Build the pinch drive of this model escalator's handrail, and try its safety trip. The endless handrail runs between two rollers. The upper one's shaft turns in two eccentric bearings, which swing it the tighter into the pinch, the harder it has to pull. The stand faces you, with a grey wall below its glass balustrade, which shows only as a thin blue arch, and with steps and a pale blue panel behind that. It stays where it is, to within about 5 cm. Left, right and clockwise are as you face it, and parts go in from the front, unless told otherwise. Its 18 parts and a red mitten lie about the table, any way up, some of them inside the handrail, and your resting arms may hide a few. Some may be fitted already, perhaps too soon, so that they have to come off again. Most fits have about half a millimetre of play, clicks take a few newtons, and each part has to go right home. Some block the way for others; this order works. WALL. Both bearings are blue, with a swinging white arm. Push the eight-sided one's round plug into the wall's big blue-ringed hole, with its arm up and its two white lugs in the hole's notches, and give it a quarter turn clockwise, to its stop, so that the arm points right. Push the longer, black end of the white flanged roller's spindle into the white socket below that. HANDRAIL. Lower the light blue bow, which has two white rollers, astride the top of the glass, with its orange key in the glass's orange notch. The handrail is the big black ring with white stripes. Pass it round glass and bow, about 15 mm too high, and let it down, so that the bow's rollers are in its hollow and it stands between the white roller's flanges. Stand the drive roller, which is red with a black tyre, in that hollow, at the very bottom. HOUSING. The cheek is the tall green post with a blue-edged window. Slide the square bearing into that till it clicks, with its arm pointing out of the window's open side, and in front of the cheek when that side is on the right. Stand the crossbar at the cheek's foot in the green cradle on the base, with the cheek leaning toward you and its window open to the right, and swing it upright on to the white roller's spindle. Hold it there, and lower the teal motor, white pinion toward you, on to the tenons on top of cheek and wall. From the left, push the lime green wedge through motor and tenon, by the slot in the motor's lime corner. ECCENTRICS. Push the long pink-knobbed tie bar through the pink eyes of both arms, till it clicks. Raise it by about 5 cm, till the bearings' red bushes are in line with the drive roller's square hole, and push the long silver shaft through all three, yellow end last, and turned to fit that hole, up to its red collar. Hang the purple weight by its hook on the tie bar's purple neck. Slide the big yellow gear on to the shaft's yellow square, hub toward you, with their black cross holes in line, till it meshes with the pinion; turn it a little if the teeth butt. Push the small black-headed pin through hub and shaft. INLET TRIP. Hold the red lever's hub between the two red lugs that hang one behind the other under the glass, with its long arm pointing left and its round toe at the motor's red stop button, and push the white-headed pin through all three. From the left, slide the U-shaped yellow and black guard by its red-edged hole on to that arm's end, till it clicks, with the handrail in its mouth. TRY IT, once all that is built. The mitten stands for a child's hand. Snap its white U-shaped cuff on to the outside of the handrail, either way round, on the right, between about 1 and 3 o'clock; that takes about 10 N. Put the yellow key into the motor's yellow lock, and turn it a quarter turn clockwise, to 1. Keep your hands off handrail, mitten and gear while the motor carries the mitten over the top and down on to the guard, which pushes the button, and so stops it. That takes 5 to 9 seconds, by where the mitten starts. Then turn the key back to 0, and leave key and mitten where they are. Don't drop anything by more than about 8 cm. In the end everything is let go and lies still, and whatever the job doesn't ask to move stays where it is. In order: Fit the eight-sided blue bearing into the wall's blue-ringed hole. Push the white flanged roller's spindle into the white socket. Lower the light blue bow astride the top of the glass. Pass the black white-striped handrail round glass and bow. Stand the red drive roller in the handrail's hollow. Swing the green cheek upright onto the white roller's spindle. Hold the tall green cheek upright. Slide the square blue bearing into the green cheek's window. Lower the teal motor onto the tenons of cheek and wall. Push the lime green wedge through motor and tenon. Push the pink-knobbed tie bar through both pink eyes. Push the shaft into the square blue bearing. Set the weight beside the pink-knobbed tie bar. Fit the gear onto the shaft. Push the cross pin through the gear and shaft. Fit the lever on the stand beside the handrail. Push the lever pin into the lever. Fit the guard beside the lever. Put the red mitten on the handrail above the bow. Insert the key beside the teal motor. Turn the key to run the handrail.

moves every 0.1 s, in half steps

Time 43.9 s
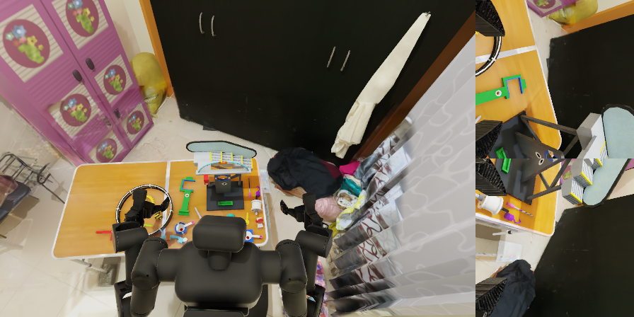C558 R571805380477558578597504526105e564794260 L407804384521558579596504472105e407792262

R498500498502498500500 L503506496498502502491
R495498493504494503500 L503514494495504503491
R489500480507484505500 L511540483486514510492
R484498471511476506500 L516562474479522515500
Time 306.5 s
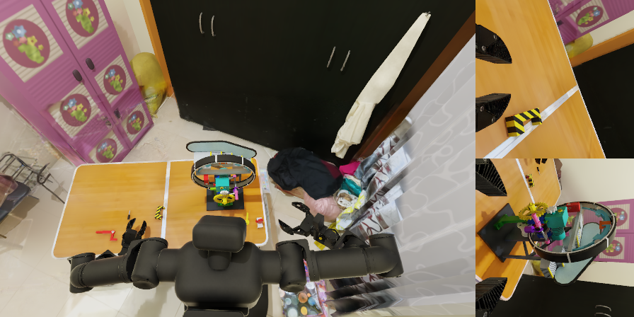C558 R557801362427526563565500576105e620717291 L365863368499546589595527487042e365759283

L401538485496458461500
L415532487497466467500
L427526489498470471500
L451518492499480482500
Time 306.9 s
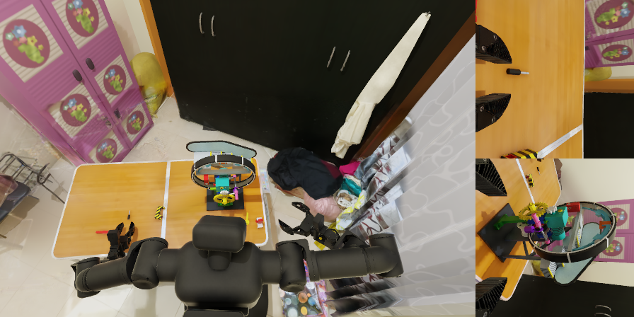C558 R557801362427526563565500576105e620717291 L348869366489549587599503511042e368765281

L475512494499490492500
L488506496499494496500
L497504495
hold
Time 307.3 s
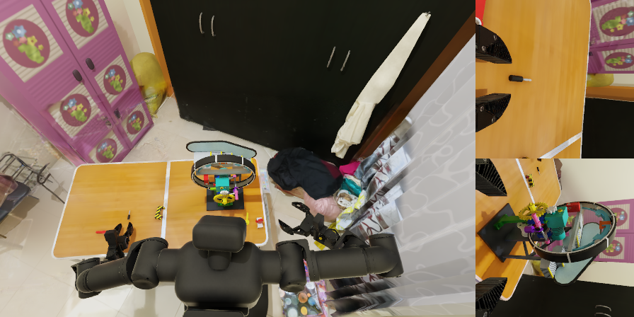C558 R557801362427526563565500576105e620717291 L346870365488550586599500514042e369766281

hold
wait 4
L498508514500504500500
L495516530500508500500
L492522551502508500500
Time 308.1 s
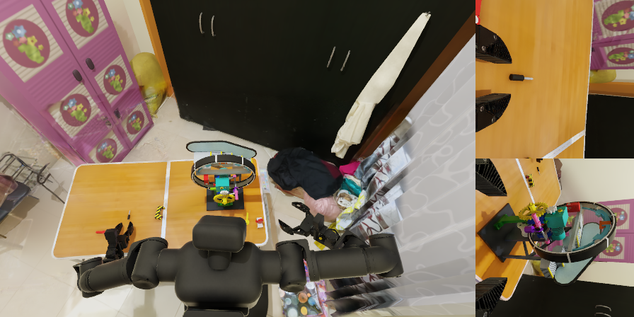C558 R557801362427526563565500576105e620717291 L346873368491551586599500510042e371769282

L488528565502508502500
L491516545
L491508535
L497516534
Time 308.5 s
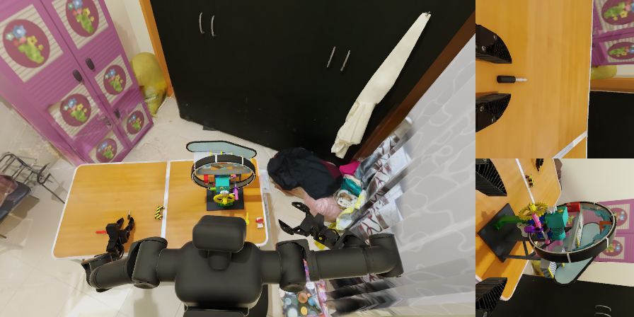C558 R557801362427526563565500576105e620717291 L344877375493550586600501508042e376776286

L501512533
L496504524
L496502512
L501500506
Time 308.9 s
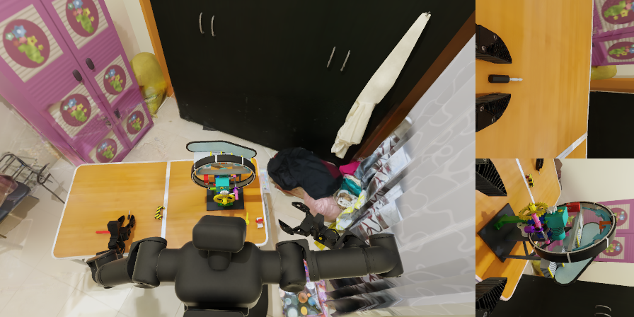C558 R557801362427526563565500576105e620717291 L344879380493550586600501508042e379779290

L501498504500500500460
L501498504500500500460
L502500502500500500470
L502500500500500500490
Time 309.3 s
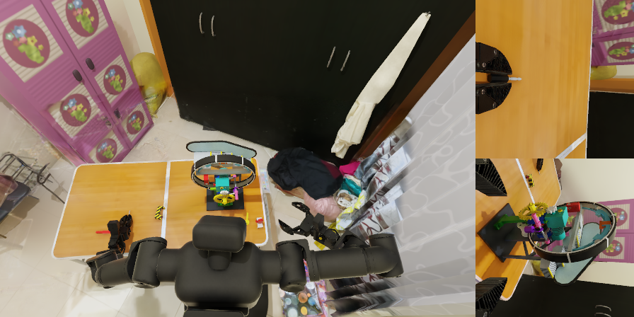C558 R557801362427526563565500576105e620717291 L344879380493550586600501508011e379779290

L502500500500500500490
L502500500500500500490
L500492498
L501484496
L501462478
L504446462
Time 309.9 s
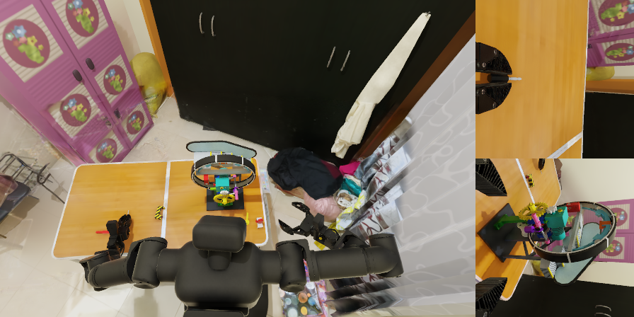C558 R557801362427526563565500576105e620717291 L344873378492550586600501509011e373773287

L504454460
L509468465
L507484481
L503496492
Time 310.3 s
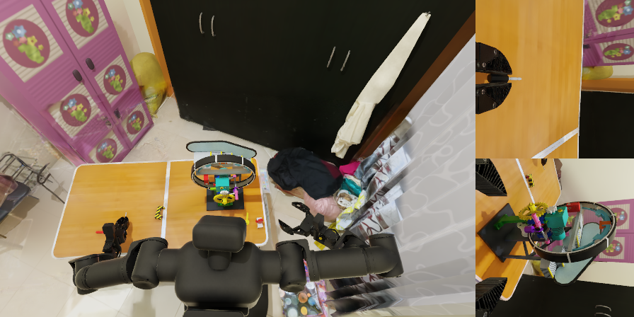C558 R557801362427526563565500576105e620717291 L345867373493550586600501508011e367764283

hold
hold
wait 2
L509496497502504502490
L517492495503508505490
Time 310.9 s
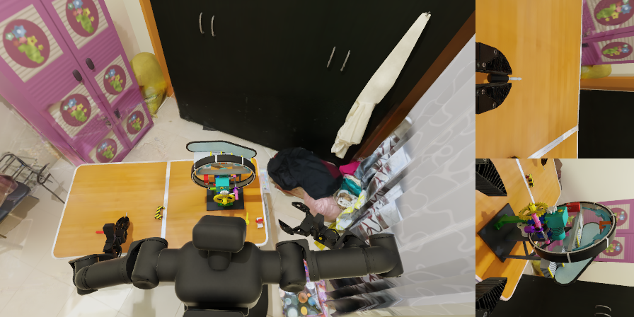C558 R557801362427526563565500576105e620717291 L346866373493549587600501507011e367764283

L551482484506518515490
L579474476509528524490
L606468472510538528490
L616462471511544534490
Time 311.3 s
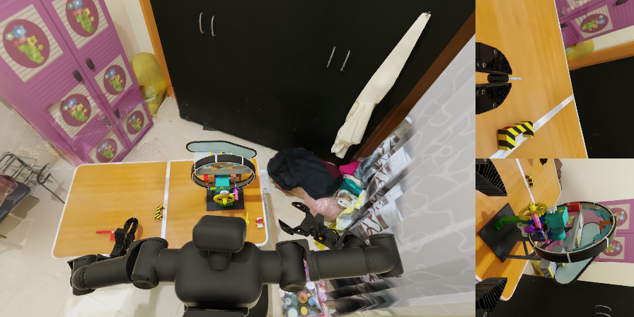C558 R557801362427526563565500576105e620717291 L364859368505542591596522484011e365760283

L625456477511546536490
L630452482513548536490
L635448492515550537490
L636448499514548539490
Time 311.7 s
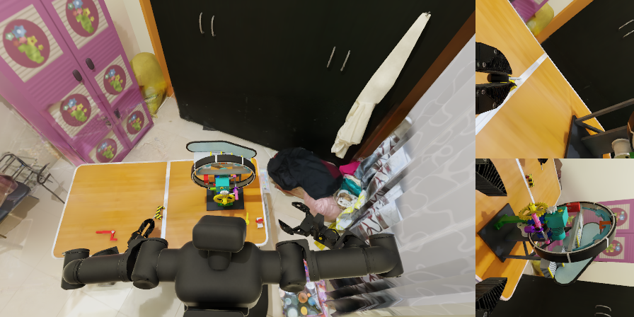C558 R557801362427526563565500576105e620717291 L391850364526539588574550456011e361750287

L637444507517548537490
L640442511517550537490
L636442521517548537490
L638440525517548537490
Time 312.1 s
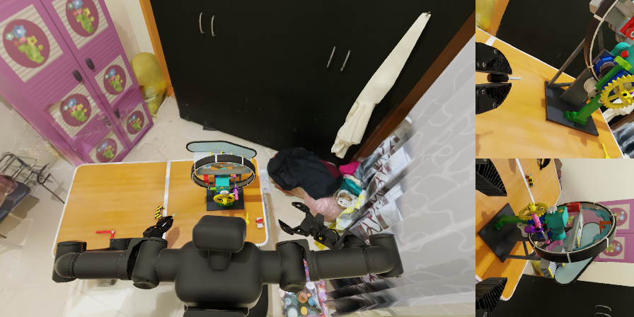C558 R557801362427526563565500576105e620717291 L420840366546541579536573441011e358740291

L637440531517548535490
L634440537517548535490
L631440544517546535490
L632440549517544533490
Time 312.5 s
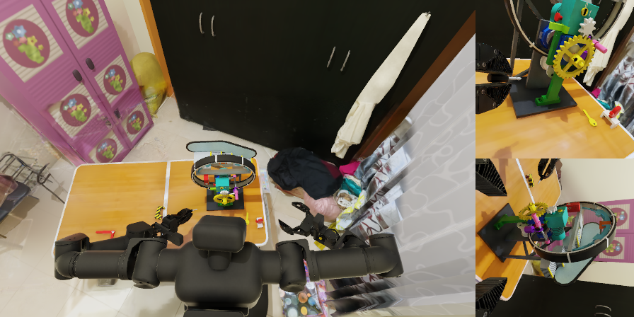C558 R557801362427526563565500576105e620717291 L444832370558548565497582442011e358740293

L622442551518542529490
L609444551516538527490e530590505
L590456546515530523490e535590507
L575466540512520514490
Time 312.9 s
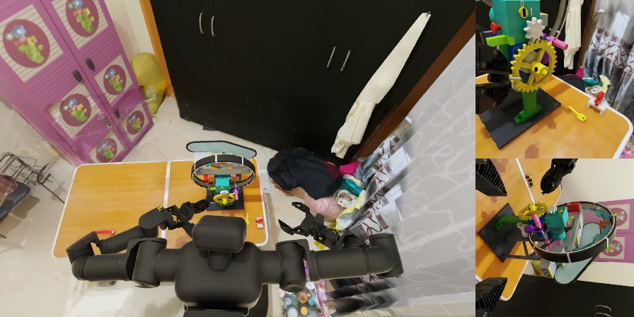C558 R557801362427526563565500576105e620717291 L468823379564557552462582457011e364757295

L551486526507512509490
L536498516
L519506507
L510504503
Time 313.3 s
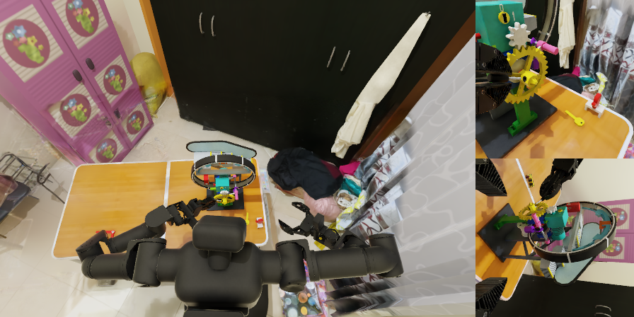C558 R557801362427526563565500576105e620717291 L475823382565557550458582461011e368765298

L501502504
hold
hold
hold
hold
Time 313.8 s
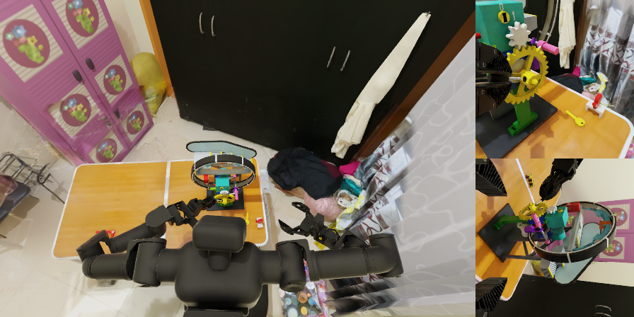C558 R557801362427526563565500576105e620717291 L475823382565557551458582461011e368765298

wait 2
L500502502494508497490
L499502504491516493490
L498502514495512495490
L502506512498508498490
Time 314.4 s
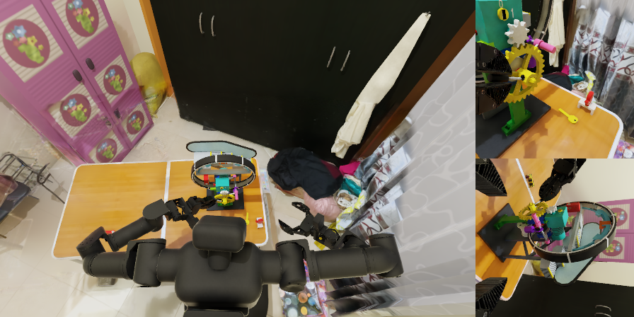C558 R557801362427526563565500576105e620717291 L475824382571557542458581460011e369765301

L514504504
L512504502
L512504500
L506504499
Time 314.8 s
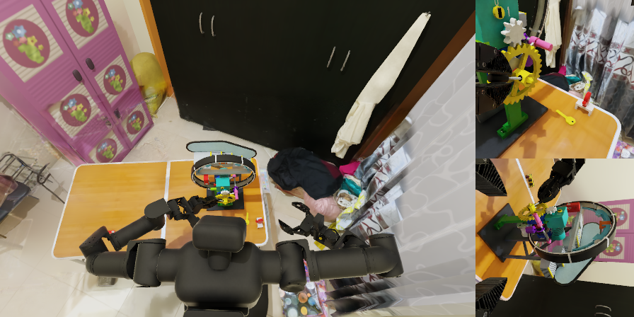C558 R557801362427526563565500576105e620717291 L477824383572557541458582461011e370767302

L508506499
L510506500
L512506500
L508506501
